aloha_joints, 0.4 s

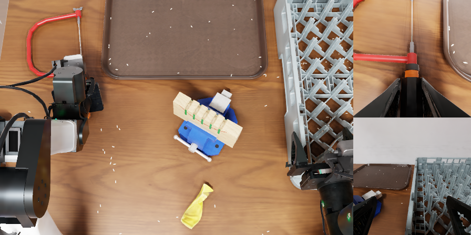R joints 2 3 0 -5 -5 1, 243 -234 176, 99 9 -13, 9 -100 -3, 92. L joints -2 109 39 26 -6 -8, 422 260 18, 72 10 -69, 15 -99 2, 24. Camera 27 29 897, 34 1 -94, 0 -100 -1
[-0.037, 1.907, 0.679, 0.458, -0.107, -0.141, 0.25, 0.029, 0.056, 0.001, -0.079, -0.092, 0.025, 0.94]

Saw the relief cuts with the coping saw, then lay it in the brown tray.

[-0.212, 1.595, 0.775, 0.032, -0.161, -0.193, 0.00, 0.023, 0.317, 0.178, -0.100, -0.275, -0.133, 0.80]
